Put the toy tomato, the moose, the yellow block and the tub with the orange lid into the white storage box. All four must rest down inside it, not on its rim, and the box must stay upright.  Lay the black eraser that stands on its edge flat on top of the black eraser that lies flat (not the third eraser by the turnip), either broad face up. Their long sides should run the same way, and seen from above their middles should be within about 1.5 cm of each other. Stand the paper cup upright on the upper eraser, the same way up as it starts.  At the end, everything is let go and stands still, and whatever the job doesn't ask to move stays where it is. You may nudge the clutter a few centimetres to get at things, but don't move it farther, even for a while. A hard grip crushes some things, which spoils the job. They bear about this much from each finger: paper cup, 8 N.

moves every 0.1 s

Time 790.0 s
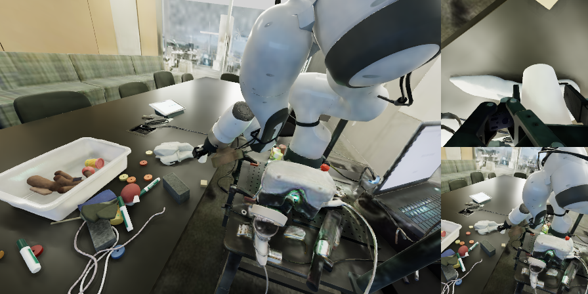C531 R493610402464582545421500439051e540481315

R488496490502481496500
R491497490500488497500e491472531
R493496492498494499500e494472528
R495496492497496499500
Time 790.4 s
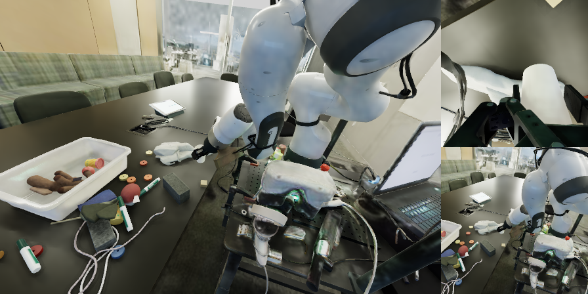C531 R492610401462581544428504431051e538480319

R496496492497497499500
R497496492497498499500
R498497493
R499498494
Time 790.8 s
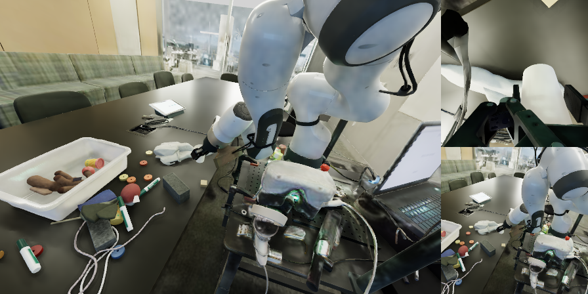C531 R491610401461582543429503430051e538477321

R500498495
R500498495
R499498495
R499498495
R499498496
R499498496
R499498496
R499498496
R499498495
R499498496
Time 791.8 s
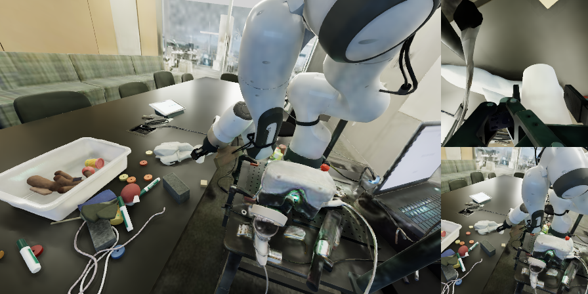C531 R491610400461582542429503429051e538476322

R500498497
R501499498
hold
hold
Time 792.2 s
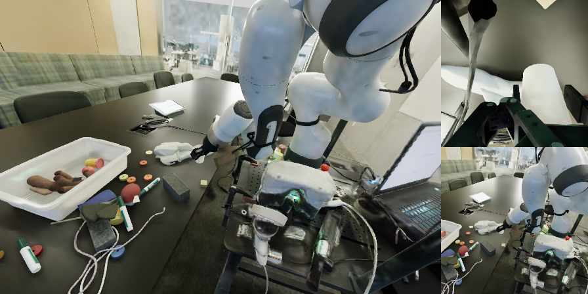C531 R491609400461582541430502429051e538475323

hold
hold
hold
hold
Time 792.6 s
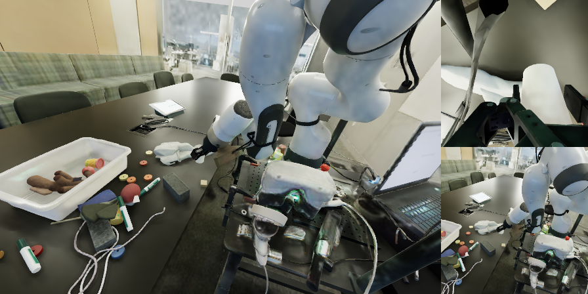C531 R491609399461583541430502429051e538474323

hold
hold
hold
hold
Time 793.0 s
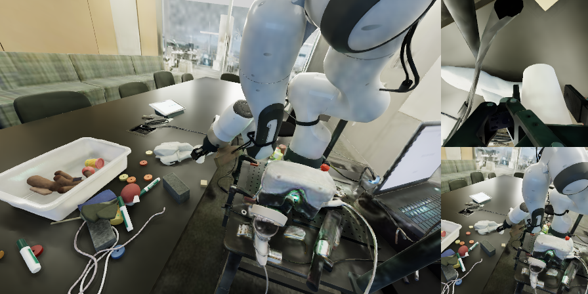C531 R491609399462583541430502429051e538474324

hold
R490498504500507501500
R480496507500514501500
R471494504499521501500
R465492499498524502500
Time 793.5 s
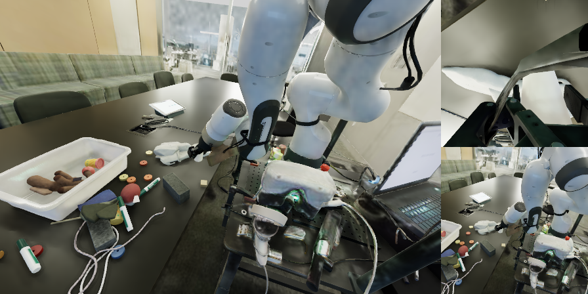C531 R487609402469583546420504439051e540471325

R464492485498526503500
R466494473499526504500
R471497462501525503500
R475499456502524503500
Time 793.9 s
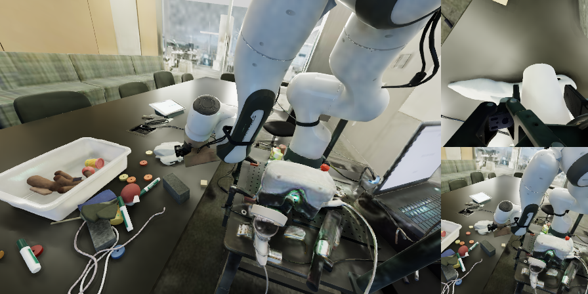C531 R480609394482585550408503462051e545467323

R480499463503519504500
R480499465505519504500
R479500468506520504500
R479500474507518504500
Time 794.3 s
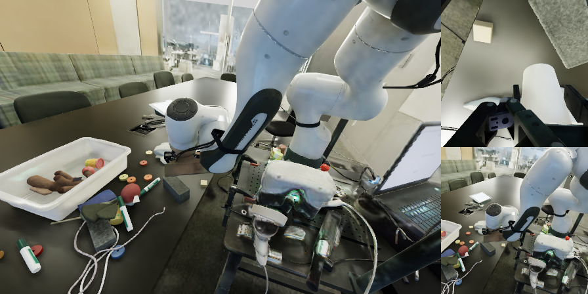C531 R477609381493586551402504481051e551468318

R476506474507517505500
R478511477508516505500
R480515481508515504500e497539471
R483519490508510504500
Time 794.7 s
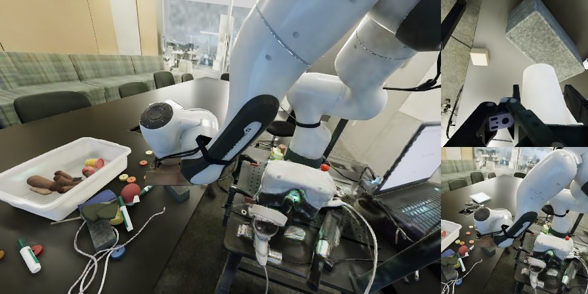C531 R474611372501586552400504495051e551471315

R485522499508506504500
R488522506508503504500
R490521510507502504500
R490517510506502504500
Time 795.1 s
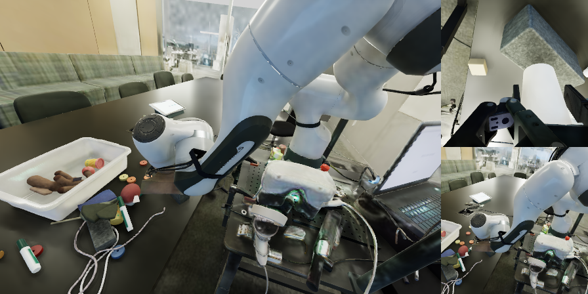C531 R473615370503584553400505498051e550477312

R490515508506501505500
R490514507505501505500
R490515506505501505500
R490516507505501505500
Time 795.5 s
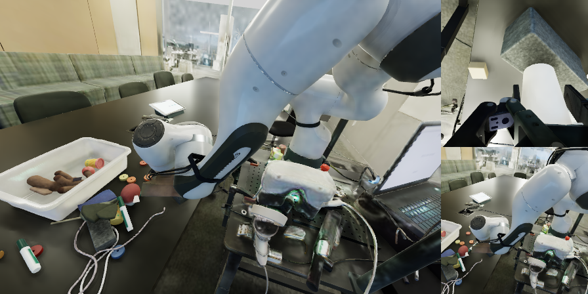C531 R474618370504584554400506499051e548479311

R489514508505500506500
R489511508505500506500
R489509508505500506500
R489507507505500506500
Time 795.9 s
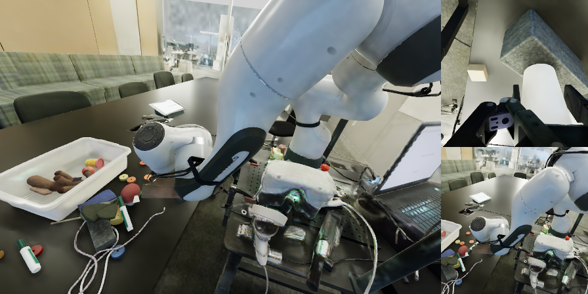C531 R474620370504584554400505499051e548481311

R489507507505500506500
R489507507505500506500
R489507507505501505500
R489507507505501505500
R489507507505500505500
R490507508505500505500
R491507508505500505500
R491507508505501505500
R491507508505501505500
R491507507505501505500
R491507507505500505500
R491507507505500505500
R491507507505500505500
R491506508505500505500
R490506508505500505500
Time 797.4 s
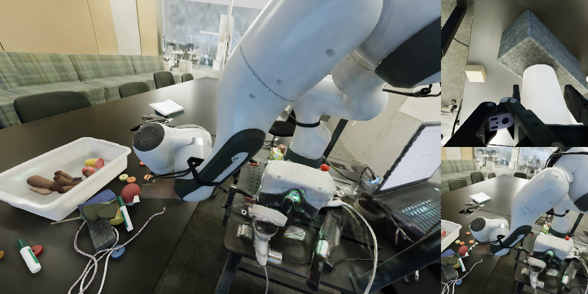C531 R473620370503584554400505499051e547481310

R492506507505500505500
R492505506504500504500
R493505505504500504500
R493504505504500504500
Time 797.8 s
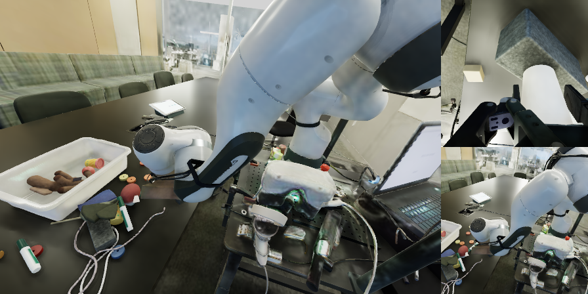C531 R473621370503583555400504499051e547482310

R493504505504500504500
R493504505504500504500
R494504505504500504500
R494505505503500504500
R495506505503500503500
R495506504503500502500
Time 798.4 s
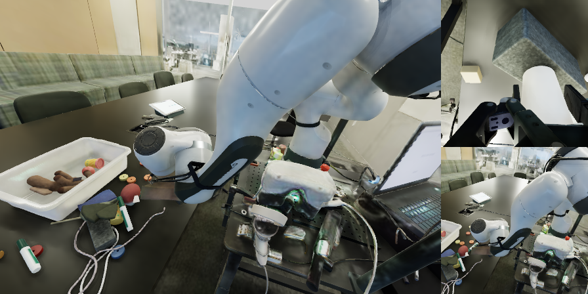C531 R472621371502583556400503500051e547483309

R495505504503500502500
R495504504502500502534
R496504504502500502534
R496503504502500502531
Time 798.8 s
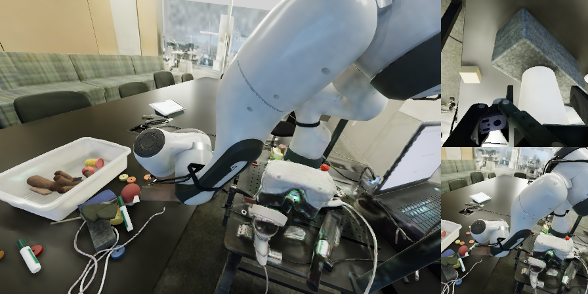C531 R472622371502583556400502500063e547484309

R496503503502500502521
R496503503502500502512
R496503503
R496503503
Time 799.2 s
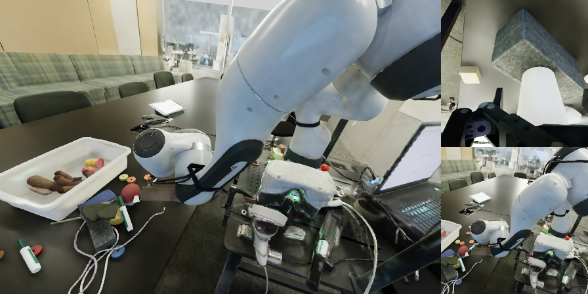C531 R472622371502583556400502500084e547484309

R496503504
R497502504
R498502503
R498501502
